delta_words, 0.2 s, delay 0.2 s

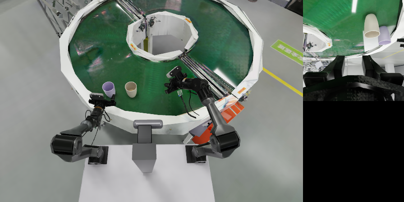R 109 730 519, -55 66 52, -69 -1 -73, 30. L -278 877 517, 9 33 94, -100 0 10, 84. Camera 1021, 1 88 48, 100 -1 0

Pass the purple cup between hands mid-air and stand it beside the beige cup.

R right 0 tipaway 0 open 1 L left 5 up 3 away 3 tipaway 1 ccw 1 open 1
